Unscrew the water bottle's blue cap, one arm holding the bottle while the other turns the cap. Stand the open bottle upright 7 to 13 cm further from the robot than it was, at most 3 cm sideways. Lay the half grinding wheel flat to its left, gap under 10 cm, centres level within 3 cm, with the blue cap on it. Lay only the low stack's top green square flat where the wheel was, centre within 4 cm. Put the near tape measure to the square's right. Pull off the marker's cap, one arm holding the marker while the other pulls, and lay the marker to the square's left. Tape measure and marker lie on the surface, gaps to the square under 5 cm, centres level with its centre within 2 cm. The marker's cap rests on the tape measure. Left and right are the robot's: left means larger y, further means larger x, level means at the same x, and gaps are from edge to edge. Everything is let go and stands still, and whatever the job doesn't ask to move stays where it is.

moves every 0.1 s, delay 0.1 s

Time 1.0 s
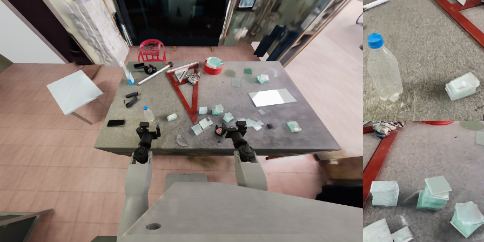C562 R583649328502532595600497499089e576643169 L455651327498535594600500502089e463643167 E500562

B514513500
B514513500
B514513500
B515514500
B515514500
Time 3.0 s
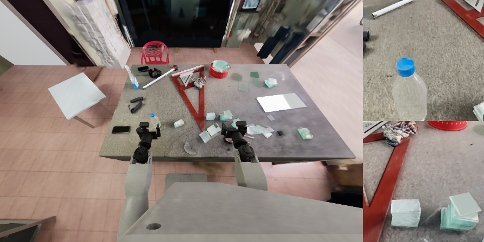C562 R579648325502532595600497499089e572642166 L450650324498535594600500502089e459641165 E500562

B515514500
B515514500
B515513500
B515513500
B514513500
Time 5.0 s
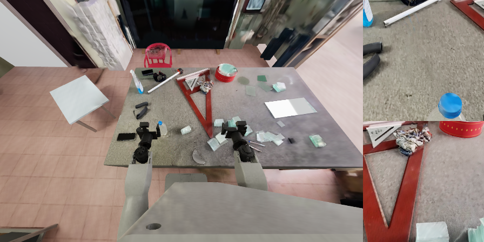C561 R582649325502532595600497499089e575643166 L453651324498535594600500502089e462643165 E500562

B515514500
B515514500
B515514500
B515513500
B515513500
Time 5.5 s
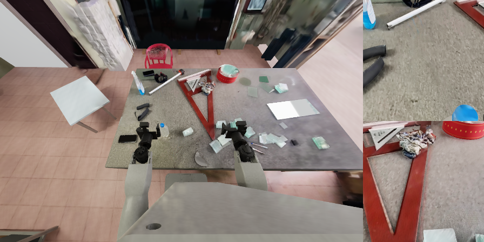C562 R577647327502532595600497499089e570640167 L448649325498535594600500501089e456640166 E500562

B515513500
B514514500
B514514500
B514514500
B515514500
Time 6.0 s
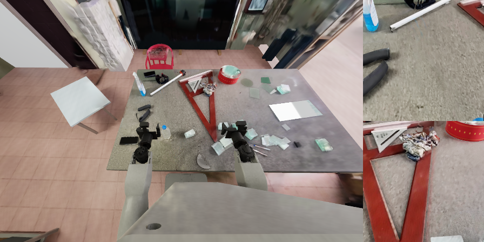C562 R578647325502532595600497499089e571641166 L449650323498535594600500502089e458641164 E500562

B515514500
B515514500
B515514500
B515514500
B511510500
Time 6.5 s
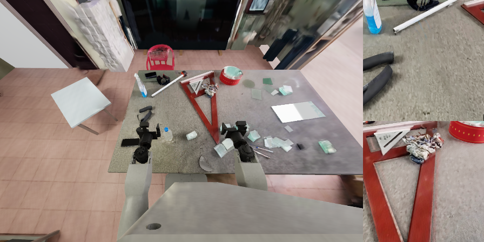C562 R576651330502532595600497499089e570645170 L448654328498535594600500502089e456645169 E500562

B508507500
B504504500
hold
hold
hold
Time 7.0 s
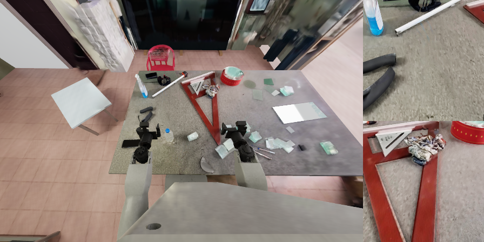C562 R580648326501532595600497500089e576642167 L452651324498535594600500502089e461642164 E500562

hold
R505503500498498498500 L505501497499503502500
R510506500497496497500 L510501494499505504500
R521510501494491494500 L520501488497511508500
R530515502491488491500 L528503482496515510500
R534515503491488490500 L529504480495517512500
R524508503495492493500 L515503487497509508500
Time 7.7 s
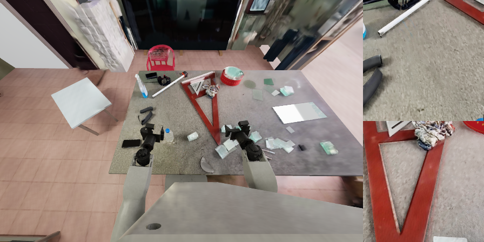C562 R588654326492542590599490514089e590641168 L461651319509538592598511486089e452640162 E500562

R523509503494491493500 L516502488497510507500
R525514502491488492495 L525502485496513509500
R533517502490486489495 L531503480496517512500
R542515504490486487495e567477518 L528503480496517513500
R539516504489485488500e565474521 L528504481495517512500
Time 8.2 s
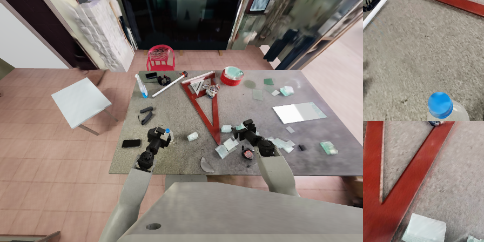C562 R600660326482555582593481533084e613636174 L474652312522546586590525463089e436636161 E500562

R540517503489485488500e564470523 L528503482496517512500
R542517503489484488500e562467524 L527502484497517512500
R543517504489484487500e560465526 L527503485497517512500
R533511504492489490500e543473521 L515502492498510508500
R533510505492489490500e540472523 L513501493499509508500
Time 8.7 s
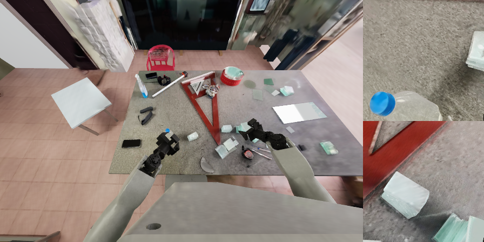C562 R615668327476570567580475555083e636624182 L489655302536559573569536437089e418632168 E500562

R532513503491487490494 L520505489498512510500e483500522
R536514503491486490494 L529508483496517511500e480500530
R538512505491487489495 L524507488497516512500
R538512506491487489500 L523507490498516512500
R536511506491486490500 L523509490498516512500
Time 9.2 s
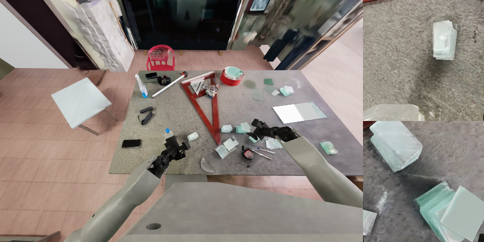C562 R630676327475584548561475575076e654611194 L502659294541570559544541420089e409632181 E500562

R538510506491487490500 L521510491498516512500e495506537
R538510507491487489500 L522513492497516512500e502508535
R537511508492487489500 L524513492497515511500
R533511509493488490494 L526514490496516510500
R522505509496493494494 L513506500500509507500
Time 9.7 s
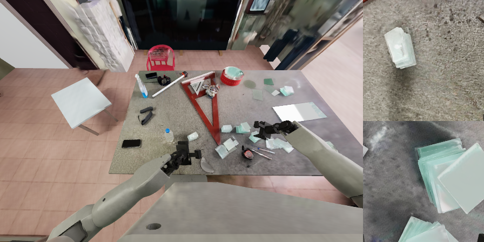C562 R646685327481595526536482591074e662601209 L515666285541582540510540409089e406634198 E500562

R519505508496492495500 L514509499500510508500e516511515
R513505504496493496500 L509508498499507506500e519512498
R518512504494493494500 L521512490497509505500
R512507506497494496500 L515508490498507503500
R517512507495492494500 L516510495498510506500
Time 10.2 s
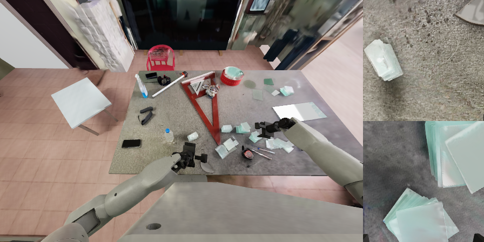C562 R655691327488598515522488597070e661601217 L521671282537588531490537408089e412638206 E500562

R517520505492489493500 L517515497498513509500e524512514
R521527505491487491500 L525520491497517511500e532516516
R510514508496492495500e490510519 L522509494499509505500e519509514
R504506509498496497500 L521511488496510505500
R503507505497496498500 L517515494498513509500
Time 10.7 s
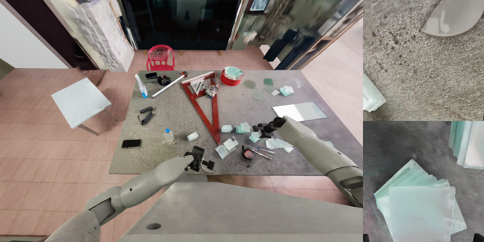C562 R662700328498600502505498600070e657606226 L530679276530594519466529411089e421642214 E500562

R505506503498497498500 L522520495498516511500
R499502503 L529518491497516510500
R498500501 L528516492497515510500e534508525
L525515494498514509500
L519510496499510506500
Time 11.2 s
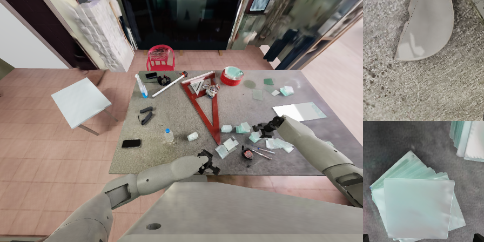C562 R664702329501600500503500600070e656606228 L540689271514599507439514422089e431645228 E500562

L515508495498508505500
L512508496498508505500
L512508497499507504500e512497523
L512505497500506503500e510496524
L508503501500504503500
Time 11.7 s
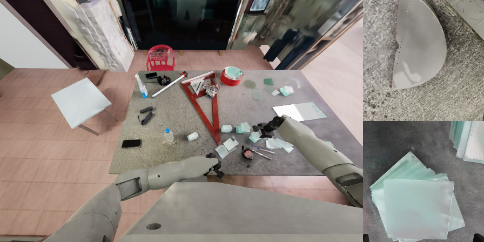C562 R664702329501600500503500600070e656606228 L546694266506600502427506432089e439645235 E500562

L506502505500502502500
L506503499499503502500
L506504496499504502500e506496516
L507504495499504502500e506495519
L506501502500503502500
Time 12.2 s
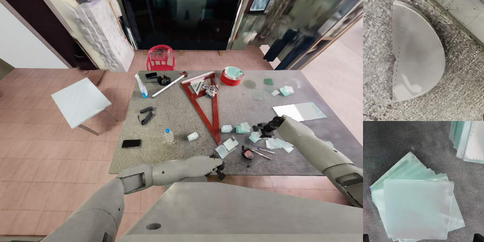C562 R664702329501600500503500600070e656606228 L548697264501600500423501437089e442644241 E500562

L505499506
L504500501
hold
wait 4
R500504500 L500505499
R500508499 L499510499
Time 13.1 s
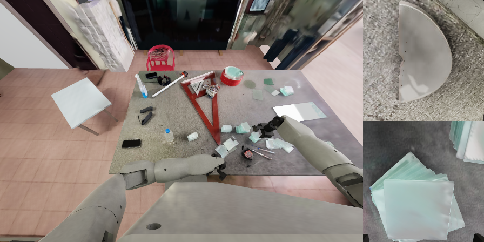C562 R664702329501600500503500600070e656607229 L550697266500600501422501437089e444643244 E500562

R500516498 L498521498500502500500
R502520497 L498529498500504500500e498499503
R502517498 L497533497499504500500e499498504
R501511500 L496528500499503501500
R502505502 L498517507
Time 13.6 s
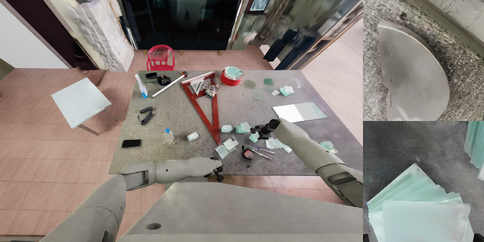C562 R663709327500600500502500600070e654610229 L550709264500600500419500442089e444644244 E500562

R502503502 L499514503
R502503501 L501514501
R502504500 L501513500
R501504500 L500511499
R501503501 L501509499
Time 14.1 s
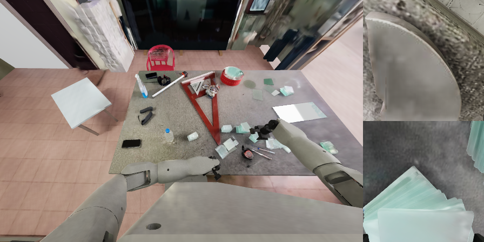C562 R664711328500600500502500600070e653611230 L549716266500600501419500442089e445644243 E500562

R501503500 L501506499
R501503500 L501505499
R501504500 L501506499
R501505499 L501508500
R500505498 L501506500
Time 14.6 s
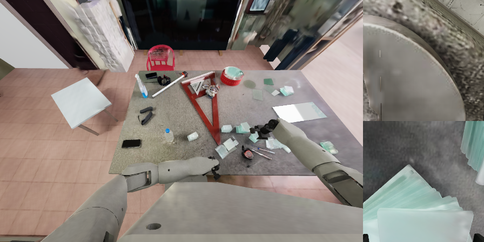C562 R664711329500600500502500600070e652611231 L549720266500600501419500442089e445645242 E500562

R500504499500500500494 L501502499500501499494
R500504499500501500494 L501500499500501499494
R500504499500501500488 L500500500500500500488
R499504498500500500488 L500500499500500500488
R499504499500500500488 L500500500500500500488
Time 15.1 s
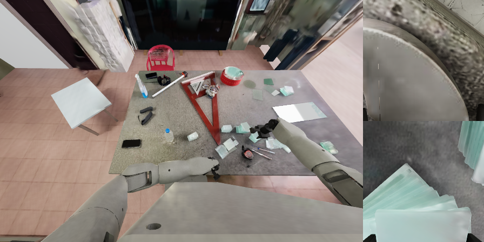C562 R664711329500600500502500600058e652611231 L549721266500600501419501442076e446645242 E500562

R499503499500500500491 L500501500500500500488
R500503499500500500494 L500501500500500500488
R499503498500500500494 L500500500500500500489
R499503499500500500504 L500500500500500500494
R499503499 L499500500500500500494
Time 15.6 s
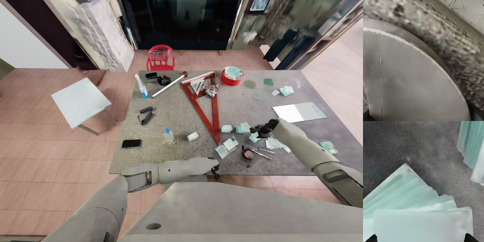C562 R664711329500600500502500600056e652611231 L549721266501600501418501442066e445645242 E500562

R499503498 L500500500500500500494
R499503498 L500500500500500500504
R499503498 L500500500
R499503498
R499503498
R499503498
R499503498
R499503498
R500503498
R499503498
R499503498
R499503498
R500503498
R500494498 L500492500500501500500
R500486498500501500500 L500483500500502500500
R497476489499502500500 L498470506500504500500
R494469483 L497460515501506499500
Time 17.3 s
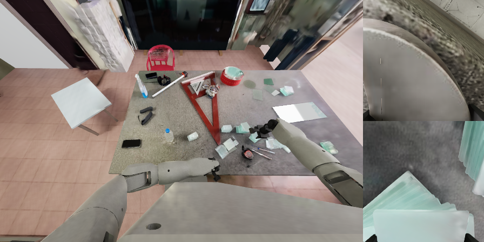C562 R661710328499600501503499600056e653610229 L549718264499600499417499444066e444644243 E500562

R495471477500502499500 L493467530502506499500
R492479472 L489479538502505499500
R481490470498502499500 L485491540501504500500
R474495473 L482497538501504500500e487486523
R469496481499501500500 L483498538501504500500e488486523
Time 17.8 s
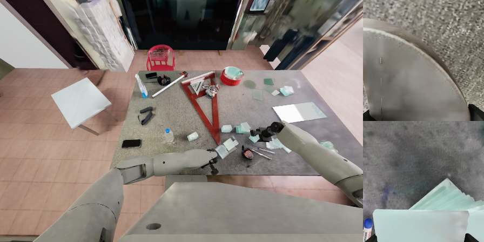C562 R655701317500600501507499600056e661602219 L544707276500600499412499452066e439640251 E500562

R469496485500501501500 L484496542502504500500
R470496487500502500500 L485496541502503500500
R470496487 L485497539501503499500
R469497488500501500500 L485497538500504499500
R468498488500502500500 L484497539501504500500
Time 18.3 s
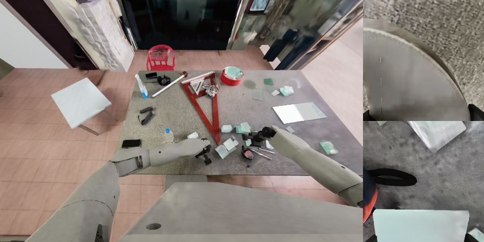C562 R637702309499600501510499599056e661603213 L536707292500600499409500459066e435635259 E500562

R468498486 L484496540502503500500
R465499486499501501500 L485495540501503500500
R466499486 L485496539501504500500
R467498488500502501500 L485496540501504500500
R466498487 L485495540501504500500
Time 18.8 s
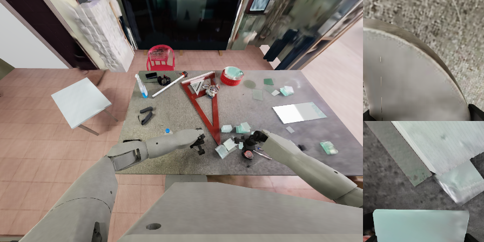C562 R621703303499600501513499599056e659606210 L528708308499600499406499466066e432630265 E500562

R466499486499502500500 L485495540501503500500
R466499486 L485495540501503499500
R465498488500501501500 L485495540501504499500
R466498488500502501500 L484495539501504500500
R467499487 L484494540502503500500
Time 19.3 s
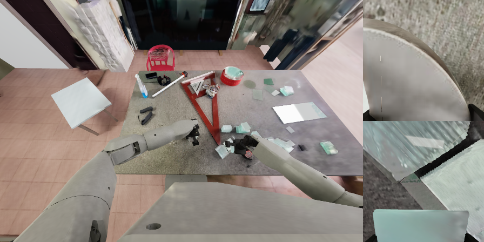C562 R604704296499600501516499599056e655611207 L521708325499600499404499473066e431625271 E500562

R466499487500501501500e485518491 L486494540502503499500
R465498488500502501500e483519490 L485494539501504499500
R464499485 L484494539501504500500
R464499485499502501500 L484494539501503500500
R467499488 L483494538501504500500
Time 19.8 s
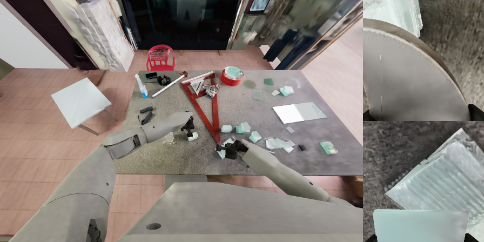C562 R587705288499600501519499598056e648619203 L512708341499600499402499480066e431620277 E500562

R467499489500502501500e477520489 L482495536501504499500
R467501489e473523486 L480495533501504499500
R464504486499503502500 L476497531501505500500
R464508481498502502500 L472498528502505500500
R467507485499502501500 L469499526502504500500
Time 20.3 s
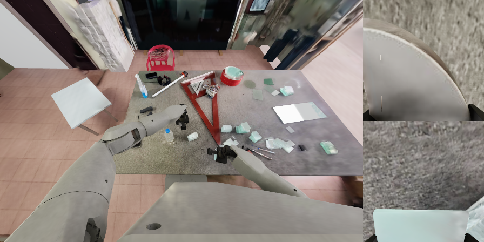C562 R570708281498600501522499597056e637628198 L502708355500600499401500489066e431616281 E500562

R470508488e466521480 L464500522501504501500
R471509488500502501500e461522476 L462500520501504501500
R466513483499503502500e459520474 L462500517501503501500
R464515477497503502500 L462501516501503500500
R474514484498502501500 L463501514501504500500e485483507
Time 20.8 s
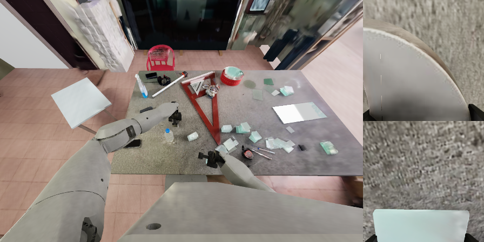C562 R555713274498600502525498597056e622636190 L486711362500600499400500496066e426612283 E500562

R485512493e469510482 L462501513501504501500e485481508
R497512500e469509480 L460496513501504501500
R498513499 L462495512502503500500
R494511492497501502500 L461498502501504500500
R500507497e479504487 L461501494500504501500e474486496
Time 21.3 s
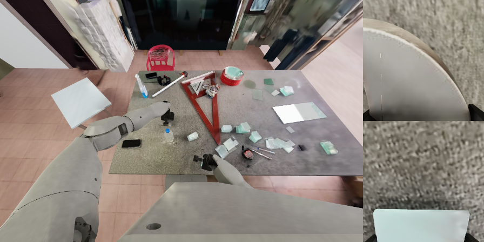C562 R548720271498600502527499596057e609641183 L469713365501600500400501504066e418607283 E500562

R504502502e476504485 L462502487500504501500e472486493
L468497491501503500500
R496500494 L480493498
R501500498e481502489 L483497498502502500500
R503500500e475502487 L486500496501503500500
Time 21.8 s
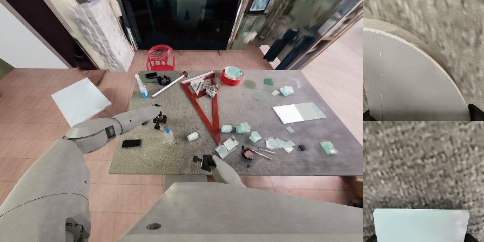C562 R548722271497600502527499596057e602642178 L453715358499600499400500509066e408603279 E500562

L488500495
R496500496 L491499498
R504499501e478501489 L493502501
R506499502e473501487 L498505502
L500506502
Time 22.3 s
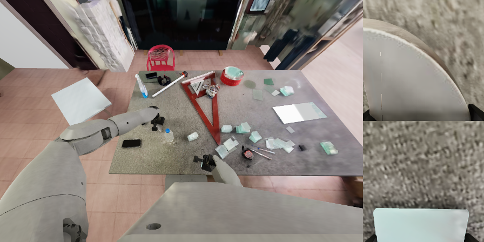C562 R550721271498600501527499596057e595643175 L449717355500600499401500512066e405602277 E500562

R493501495 L501506503
R504501500e480500492 L502504503
R506500503e477501491 L502504504
L502504504
R495500497 L502502504
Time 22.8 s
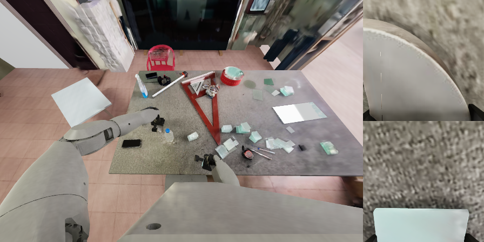C562 R549721271498600502528499596057e588643172 L449720354500600498401500512066e406604277 E500562

R503500501500499499520 L502500503501501500522
R505500503501500499520e489500496 L502499505502501500522
R502500501500500500513e489500496 L503499504501500500514
R498500499 L502499503
L502499503
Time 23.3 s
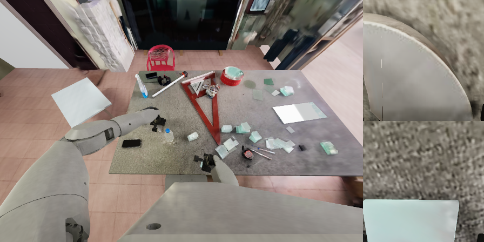C562 R549721271497600501527500596075e585643170 L449721355500600499401500512085e407604277 E500562

L501499502
hold
hold
hold
hold
